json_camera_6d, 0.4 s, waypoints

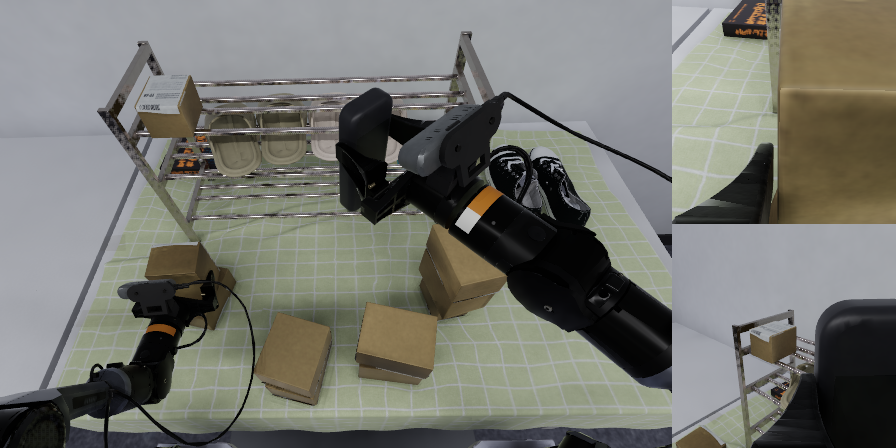R 35 -94 390, -68 -59 43, 73 -57 38, 62. L -298 111 714, -6 -56 83, 100 -8 2, 93. Camera 749, -3 -58 -82
{"right": {"position": [0.035, -0.094, 0.390], "rotation": [-0.020, -0.573, -0.819, 0.731, -0.568, 0.379], "gripper": 0.062}, "left": {"position": [-0.298, 0.111, 0.714], "rotation": [-0.056, -0.828, -0.558, 0.996, -0.081, 0.021], "gripper": 0.093}}

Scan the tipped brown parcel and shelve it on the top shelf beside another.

{"right": {"position": [0.035, -0.094, 0.391], "rotation": [-0.020, -0.574, -0.819, 0.731, -0.567, 0.380], "gripper": 0.021}, "left": {"position": [-0.301, 0.090, 0.690], "rotation": [-0.079, -0.968, -0.239, 0.996, -0.088, 0.029], "gripper": 0.094}}
